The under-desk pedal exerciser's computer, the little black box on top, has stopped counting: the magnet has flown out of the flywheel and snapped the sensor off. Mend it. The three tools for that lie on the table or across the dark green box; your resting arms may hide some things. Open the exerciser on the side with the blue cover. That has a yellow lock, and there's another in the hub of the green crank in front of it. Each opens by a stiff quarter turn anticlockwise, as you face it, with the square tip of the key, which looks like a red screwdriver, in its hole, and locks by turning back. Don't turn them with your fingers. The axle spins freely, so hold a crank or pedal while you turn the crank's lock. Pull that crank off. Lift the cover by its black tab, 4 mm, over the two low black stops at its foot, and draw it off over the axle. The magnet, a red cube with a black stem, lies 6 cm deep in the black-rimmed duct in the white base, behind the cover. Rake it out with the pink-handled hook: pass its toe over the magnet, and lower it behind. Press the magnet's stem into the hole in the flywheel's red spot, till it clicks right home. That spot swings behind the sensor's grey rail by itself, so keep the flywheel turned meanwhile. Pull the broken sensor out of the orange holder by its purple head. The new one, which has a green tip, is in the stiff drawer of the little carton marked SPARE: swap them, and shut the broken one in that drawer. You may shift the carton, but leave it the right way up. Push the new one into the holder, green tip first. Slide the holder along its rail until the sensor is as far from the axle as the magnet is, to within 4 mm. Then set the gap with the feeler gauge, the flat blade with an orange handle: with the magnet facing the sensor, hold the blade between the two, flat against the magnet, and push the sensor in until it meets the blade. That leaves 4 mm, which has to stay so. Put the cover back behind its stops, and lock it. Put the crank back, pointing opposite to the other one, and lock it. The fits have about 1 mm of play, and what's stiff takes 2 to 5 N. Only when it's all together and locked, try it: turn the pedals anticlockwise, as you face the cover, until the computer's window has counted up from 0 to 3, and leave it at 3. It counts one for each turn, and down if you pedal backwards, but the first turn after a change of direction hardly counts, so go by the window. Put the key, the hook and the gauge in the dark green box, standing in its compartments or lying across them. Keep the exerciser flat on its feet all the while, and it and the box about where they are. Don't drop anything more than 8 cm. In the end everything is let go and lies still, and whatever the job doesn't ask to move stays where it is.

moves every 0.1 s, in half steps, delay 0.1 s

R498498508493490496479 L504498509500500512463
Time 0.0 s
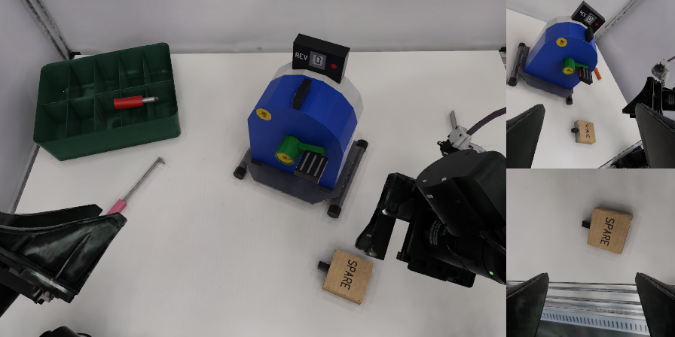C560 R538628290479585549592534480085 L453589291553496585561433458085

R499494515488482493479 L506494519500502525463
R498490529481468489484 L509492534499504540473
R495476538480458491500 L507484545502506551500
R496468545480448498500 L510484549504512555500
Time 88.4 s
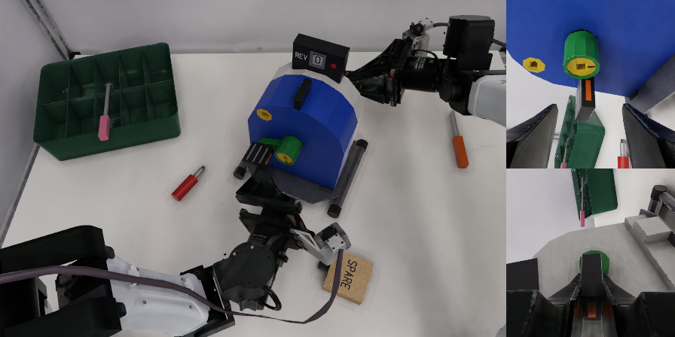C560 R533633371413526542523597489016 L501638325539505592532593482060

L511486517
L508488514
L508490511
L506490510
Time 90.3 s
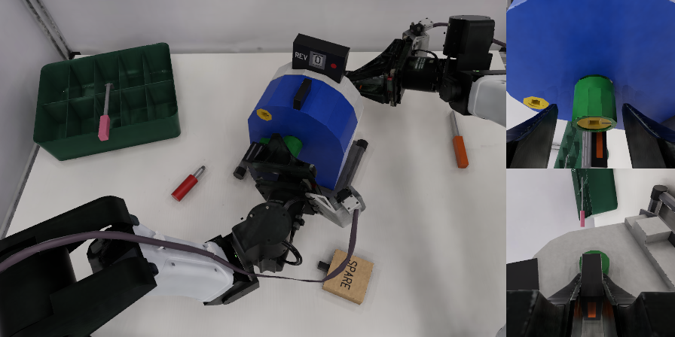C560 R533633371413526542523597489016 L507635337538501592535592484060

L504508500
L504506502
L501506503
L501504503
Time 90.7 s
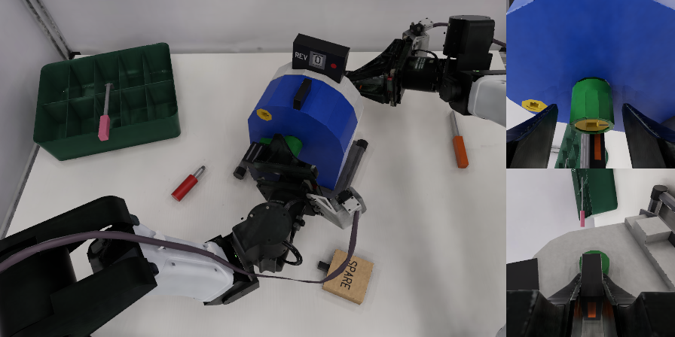C560 R533633371413526542523597489016 L508636337539501592535592484060

L501504503498500504460
L501504503498500504460
L501504503499500502460
L499502502499498502466
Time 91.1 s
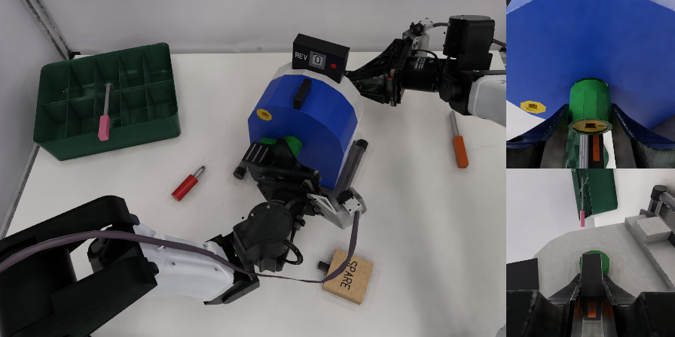C560 R533633371413526542523597489016 L508636337540502592534593483036

L499502502499498502465
L499502502499500502465
L492502489
L487504477
L479504463
L472504451
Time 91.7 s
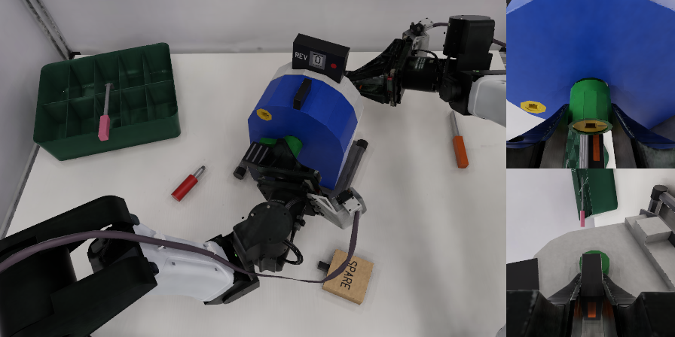C560 R533633371413526542523597489016 L508636337540502592534593483036

L460506428
L452506412
L455506420
L451502444490496497490
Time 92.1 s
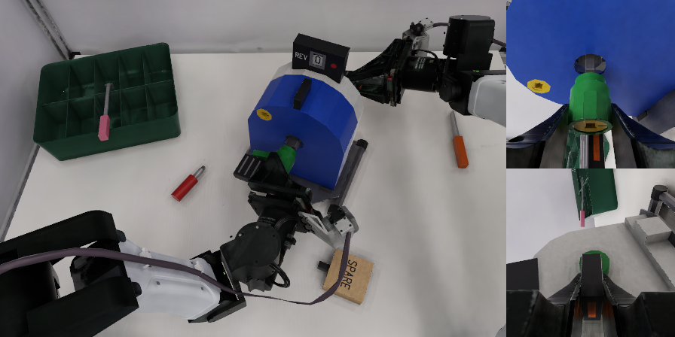C560 R533633371413526542523597489016 L504638327542504591529594482036

L444480474488492489490
L435460506483490481490
L435458528479488480490
L436474538473490483490
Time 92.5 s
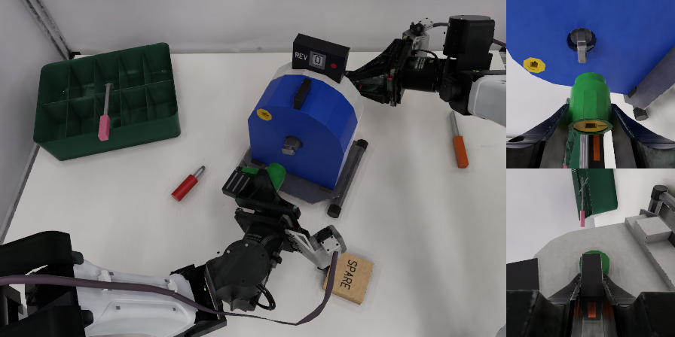C560 R533633371413526542523597489016 L497635325540509591533591476036

L441494536468494487490
L447496526467498486490
L448486520467498482490
L443484508465496476490
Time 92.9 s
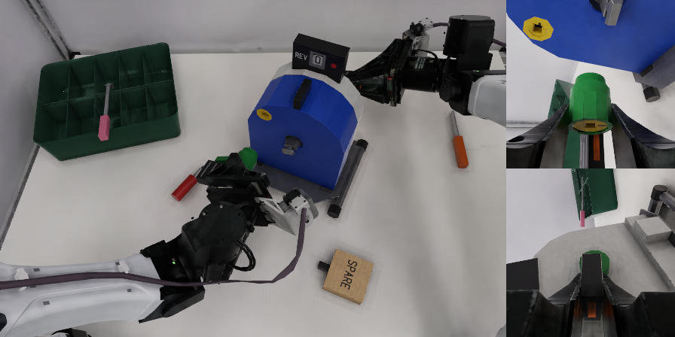C560 R533633371413526542523597489016 L486636332536523590537585464036

L439484499465494476490
R503512499500500500514 L436490488462490474490
R503526499 L432496483460486473490
R503526499 L426502480458482472490
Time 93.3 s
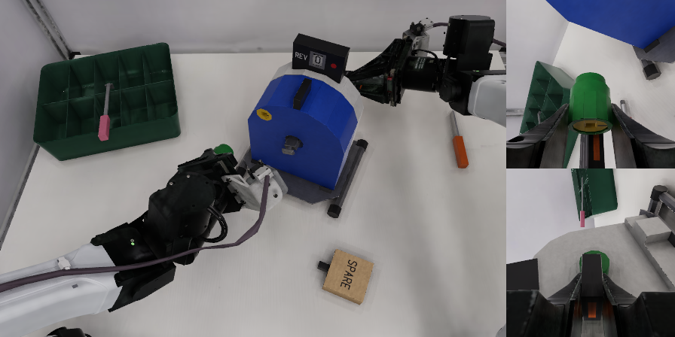C560 R534633372413526543524597489028 L475635332533536587547574451036

R500524496500498500490 L421506482456478472490
R501522494500498500489 L423514487457474474490
R499516493500496500491 L428518495457472474490
R499512493 L436524499459468475490
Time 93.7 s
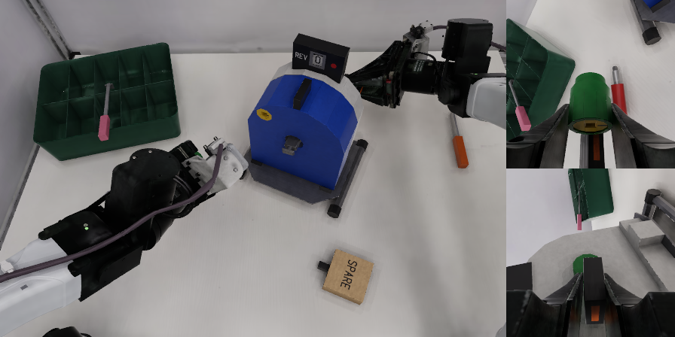C560 R534635372414527543524596489019 L462638332526552581560557444036

R499512493 L440528501463466475490
R499512493 L446530502465464476490
R499510493 L447534501465462476490
R499508493 L448528499468460476490
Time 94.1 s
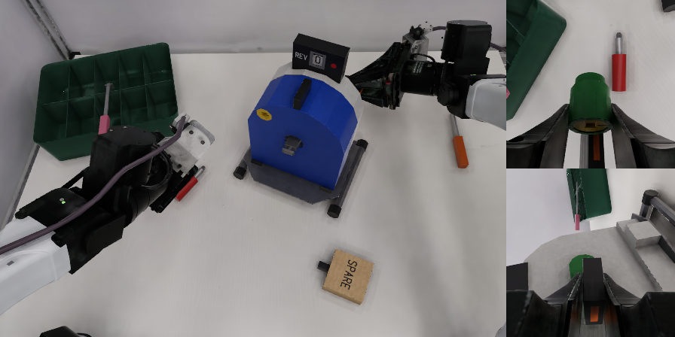C560 R534637372414527543525596489018 L451644332516567573575540447036

R499502493 L448522499471460475490
R499500493 L450518495472458476490
R498498495 L451518494472458476490
R498498495 L453518490472458476490
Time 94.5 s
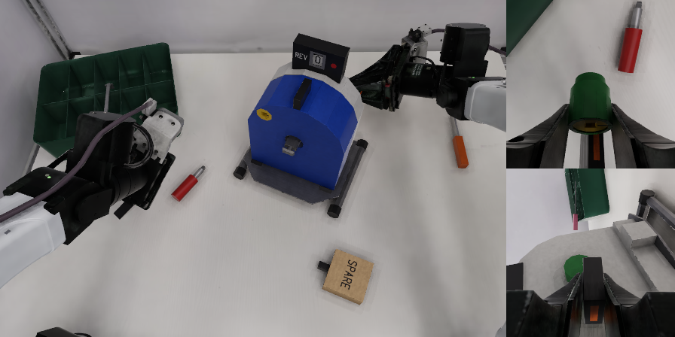C560 R534638372414527543525596490018 L441648332508577564588525459036

R498498495 L455518487472456476490
R498500495 L457516483472456476490
R498500495 L459514480472456476490
R499502497 L465522476471458477490
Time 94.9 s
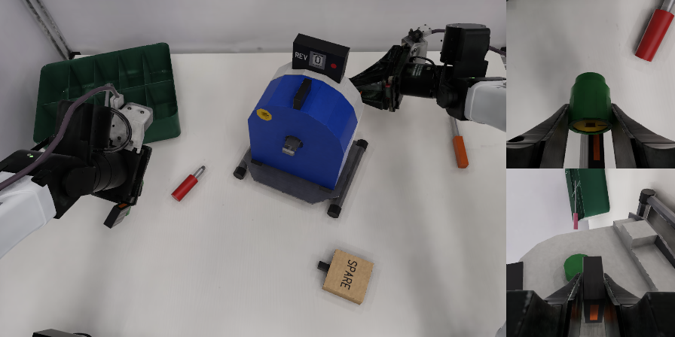C560 R534638371414527542525596490018 L432652331503585553597511477036

L471532475469462481490
L485548473468472487490
L495554477468482492490
L502542480476488494490
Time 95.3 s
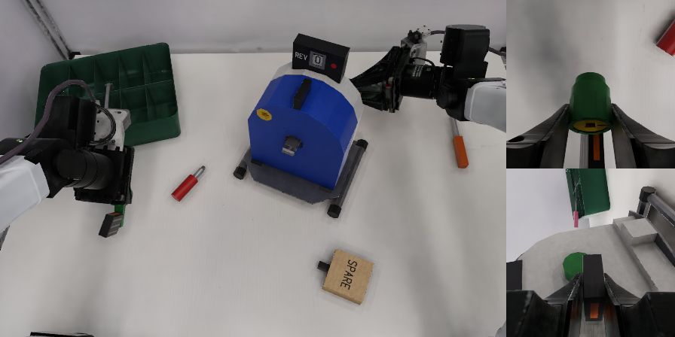C560 R534638371413526542524596489018 L428659327501592538600502491036

L502522488486492497490
L503502495495494497490
R500500500499502502488 L503496499
R500500500499502502488 L503496499
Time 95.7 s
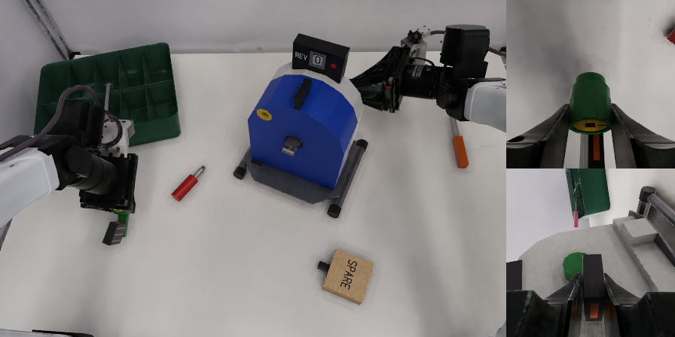C560 R534638371413526542524596489016 L428662326501594533600501493036

R500500500500502500491
R500498500502500501491 L502500496
R500498500500500500491
hold
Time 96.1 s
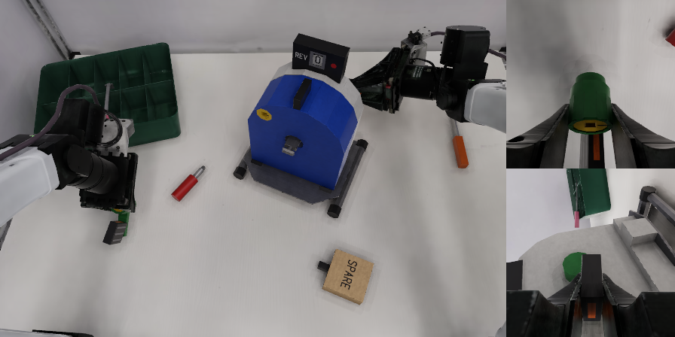C560 R534638371413526542524597489016 L428662326501594533600501494036

L501510494494498499490
L500518491491500500490
L499518493491500500490
L498518492490500501490
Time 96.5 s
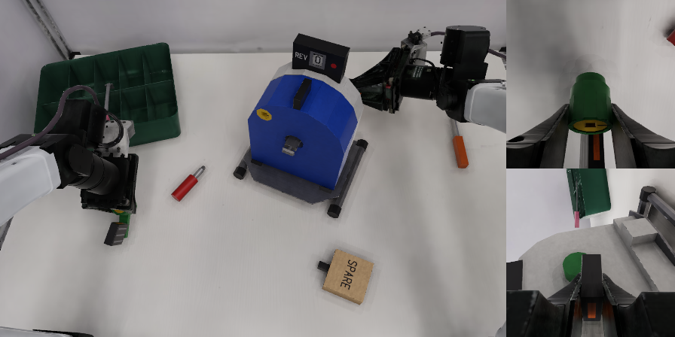C560 R534638371413526542524597489016 L428664326502595530600500495036

L498516492493500501490
L499516493493500501490
L499518493493500501490
L499520490490500501490
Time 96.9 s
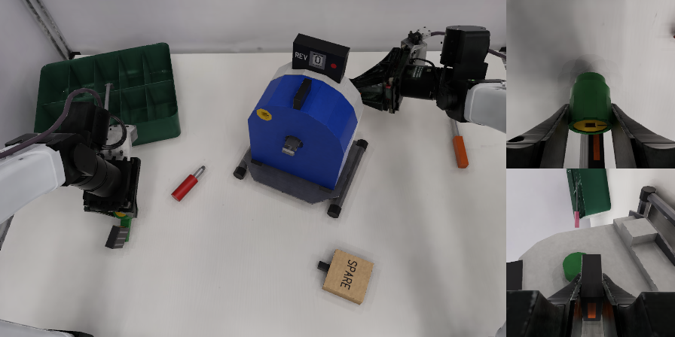C560 R534638371413526542524597489016 L428666325501596526600500495036

L499522490490500501490
L499516493493500501490
L498508495
hold
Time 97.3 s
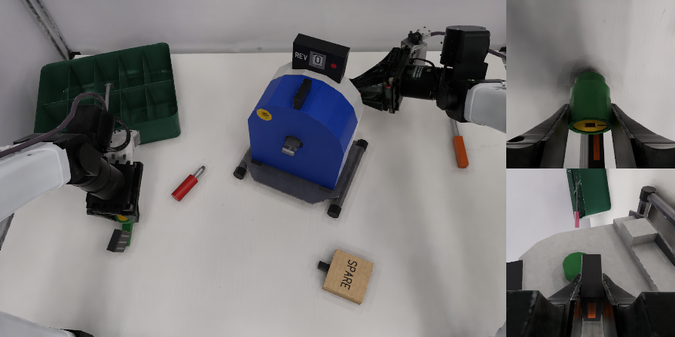C560 R534638371413526542524597489016 L428669324501597523600500495036

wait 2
L499502497499502502525
L499502497499502502525
L499502497499500502525
hold
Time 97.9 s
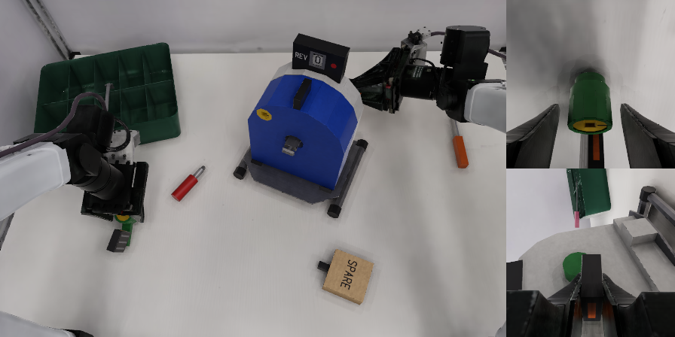C560 R534638371413526542524597489016 L428669324501597523600500495060

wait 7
L502472508512502500500
L502444517524502497500
L509416525535502499480
L514396533542502498480
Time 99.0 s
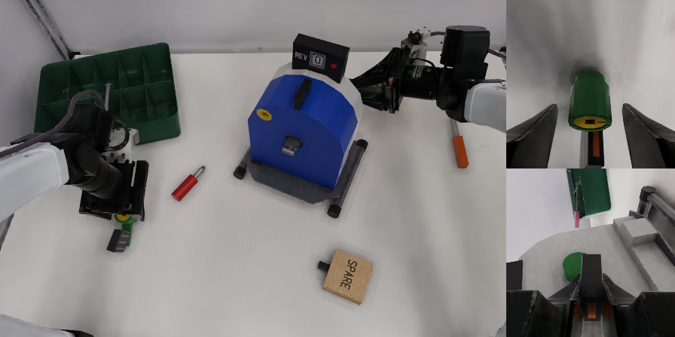C560 R534638371413526542524597489016 L428664325502596529600500495056

L519398531541504500485
L535410533534506500500
L546418537530506503500
L556422540527506505500
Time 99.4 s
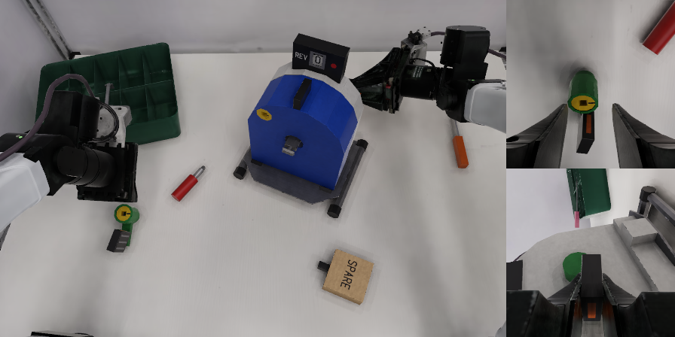C560 R534638371413526542524597489016 L433651329503589545600501491041

L544438533522504505500
L544438528521502503500
L547438523521502503500
L559430525524502502500
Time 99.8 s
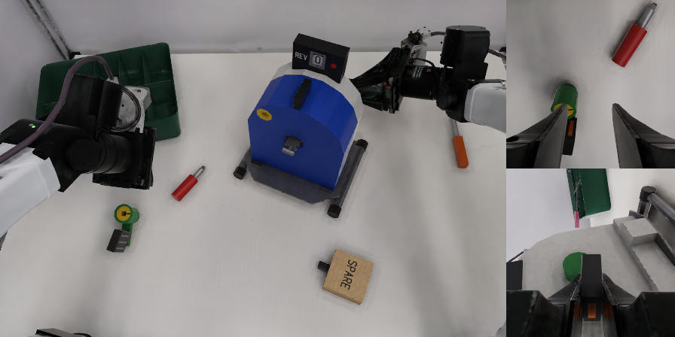C560 R534638371413526542524597489016 L441644333504586551599503487041

L551436523522502501500
L551436519522500501500
L551438514521500500500
L560432515523500499500
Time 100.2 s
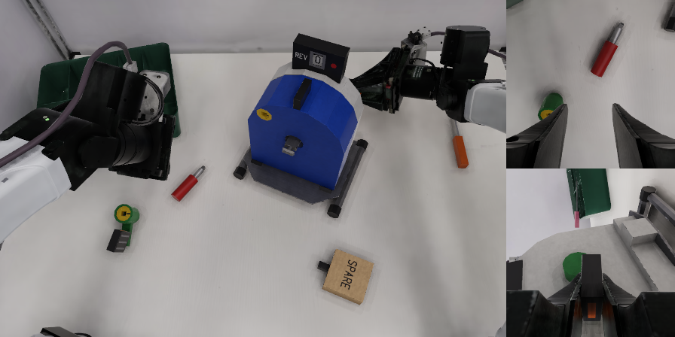C560 R534638371413526542524597489016 L451637335506581558598505483041

L553440515522502498500
L551442512521500495500
L551442507521498495500
L562434504521500495500
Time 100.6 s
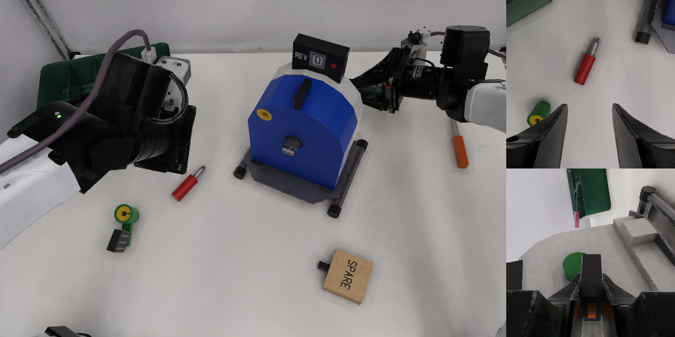C560 R534638371413526542524597489016 L460629335509576564598505479041

L554440505519500494500
L554440502519500494500
L551444498517498493500
L558438493520500493500
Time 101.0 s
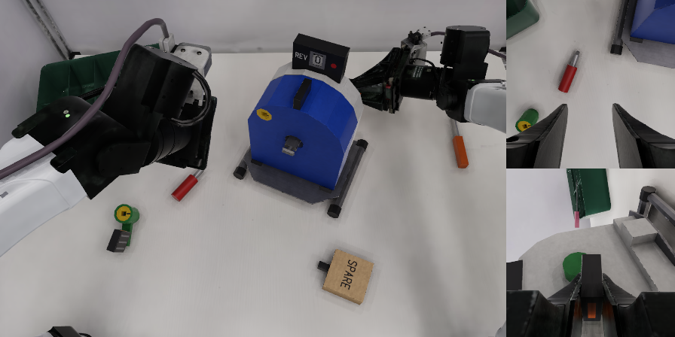C560 R534638371413526542524597489016 L470621333514571569597504476041

L551446494518500492500
L553446499519500490500
L555446503520500488500
L570436506524502486500
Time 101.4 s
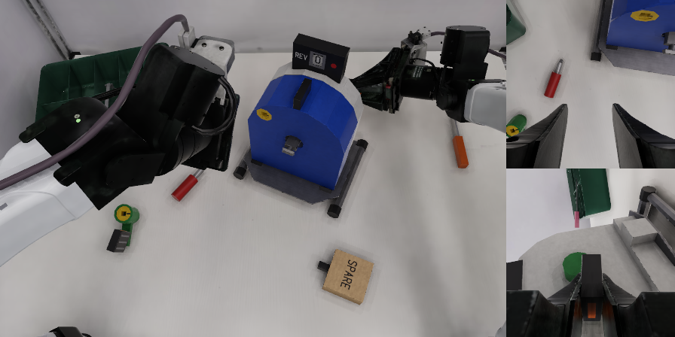C560 R534638371413526542524597489016 L479615331519566572596503472041

L561444506523502487500
L566446520525504484500
L572448535528506481500
L586444547535508478500
